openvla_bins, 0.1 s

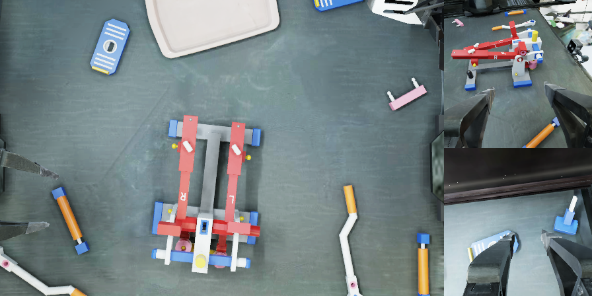R 283 -275 777, -6 -72 70, 99 5 14, 30. L -241 71 671, 91 20 37, -19 98 -5, 58. Camera 871, 2 -3 -100

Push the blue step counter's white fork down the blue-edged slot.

136 126 133 124 131 138 126 128 128 128 128 128 128 255
